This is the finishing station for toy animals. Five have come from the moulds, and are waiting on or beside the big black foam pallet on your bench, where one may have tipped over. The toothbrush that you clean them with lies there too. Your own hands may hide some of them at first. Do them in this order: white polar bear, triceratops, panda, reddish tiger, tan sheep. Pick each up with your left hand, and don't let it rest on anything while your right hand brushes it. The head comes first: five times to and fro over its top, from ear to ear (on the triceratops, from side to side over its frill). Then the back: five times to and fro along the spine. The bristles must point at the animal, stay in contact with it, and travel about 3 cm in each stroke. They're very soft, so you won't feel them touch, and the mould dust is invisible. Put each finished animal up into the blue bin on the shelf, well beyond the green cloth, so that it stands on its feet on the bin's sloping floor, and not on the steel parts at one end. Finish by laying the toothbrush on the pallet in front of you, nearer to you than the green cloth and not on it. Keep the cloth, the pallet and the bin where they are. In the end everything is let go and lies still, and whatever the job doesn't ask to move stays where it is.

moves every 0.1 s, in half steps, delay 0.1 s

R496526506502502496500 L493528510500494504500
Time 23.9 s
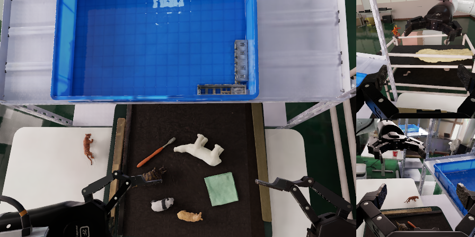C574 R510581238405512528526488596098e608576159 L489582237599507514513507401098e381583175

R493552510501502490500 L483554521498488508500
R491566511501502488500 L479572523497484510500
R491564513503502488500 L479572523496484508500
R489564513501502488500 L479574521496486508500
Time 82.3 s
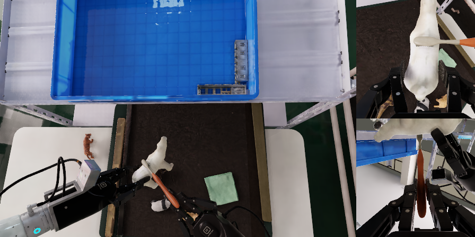C574 R478638242424494564436516425013e578611141 L457660254570559540569457442050e374575168

R508504504
R485508481
R470510468
R470508472
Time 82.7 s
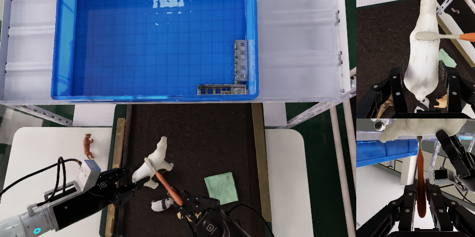C574 R479639242424494564436516425013e579610143 L457660254570559540569457442050e374575168

R494502494
R515496519
R528494531
R530496528
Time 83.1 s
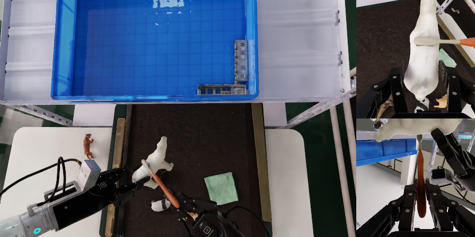C574 R478638242424494564436515425013e579610142 L457660254570559540569457442050e374575168

R507490514
R486484501
R472470498
R470460506
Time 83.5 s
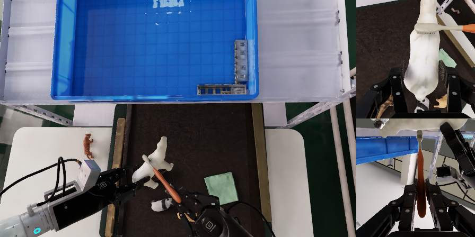C574 R477635244423494564436516425013e581609144 L457660254570559540569457442050e374575168

R482474505
R496496500
R504508500
R502504502
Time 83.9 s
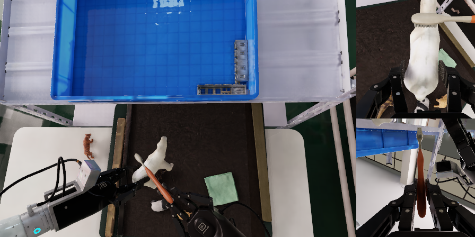C574 R474630245424494564436516425013e582609143 L457660254570559540569457442050e374575168

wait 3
R524492491
R545482480
R558484471 L506482508502500502490
R562492469500502502490 L513462515504502502490
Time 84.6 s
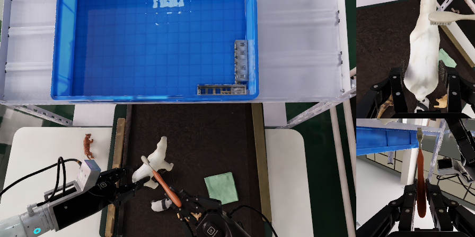C574 R480629242424495564436516425013e586606140 L457660254570559540570457443050e373574168

R557496473500504500490 L515454521506504502490
R553510475500506500490 L515446525506506502490
R551518473500506502490 L521436525506506502490
R555528473498508500490 L526428533508506502490
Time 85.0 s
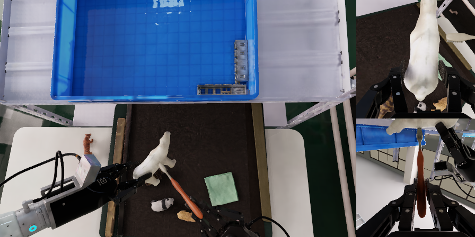C574 R491629237425494566434516427013e591602135 L460653257570559540569459440050e373571170

R555526475500508500490 L526428533508508502490
R553528475500508500490 L526426533508508502490
R551530475500508500490 L528426531508508502490
R527514484 L528426531508508502490
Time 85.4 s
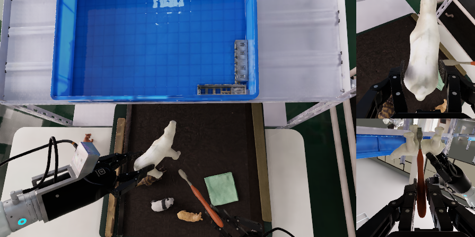C574 R503636232430495571429516431013e591602129 L465638263571559539567462436050e374567176

R508502496 L530428530508508502490
R500494500 L530428532508508502490
L528428533508506504490
L528428535508504504490
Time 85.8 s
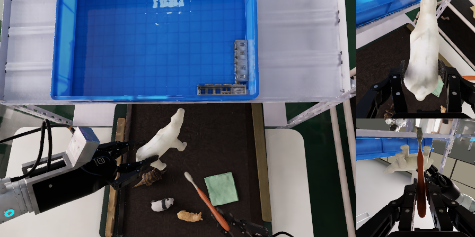C574 R506637230431495572428515432013e590602128 L469627267572558537564465432050e375563181

L530426532510504503490
L530434540512504505490
L531440548514502505490
L533442550514502505490
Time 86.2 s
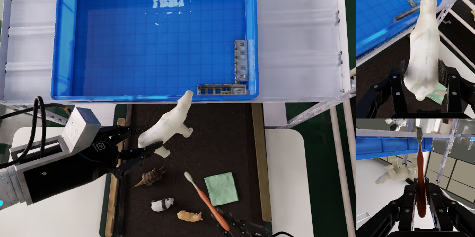C574 R506637230431495572428515432013e590602128 L474613275570559540564472429050e379558189

L531454558516500507490
L532466566518498507490
L532472568518496507490
L532480568518496507490
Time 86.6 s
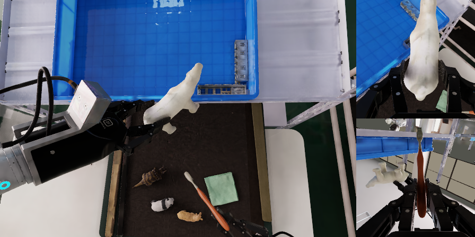C574 R506637230431495572428515432013e590602128 L479606287566558547567483427050e384555195

L532486570520496507490
L530494570518494507490
L530498568518494507490e530492528
L530500568519494509490e532494528
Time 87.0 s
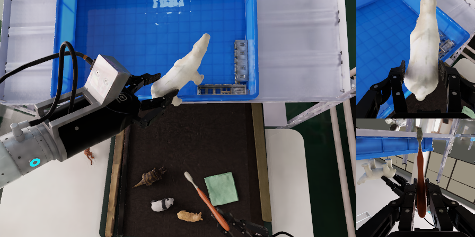C574 R506637230431495572428515432013e590602128 L482605300561555557570495429050e389555200

L528494569521492509490
L529508562519492509490
L529530552515492511490
L524534541509492510490
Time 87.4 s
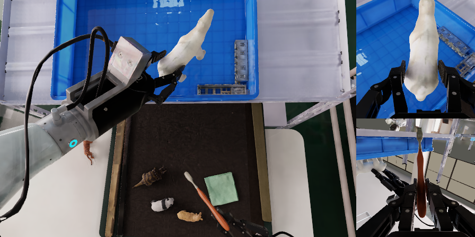C574 R506637230431495572428515432013e590602128 L486606314553551568575508435049e395555206

L523536523502496508490
L515538515498496506490
L507540512496496506490
L505530510498496506490
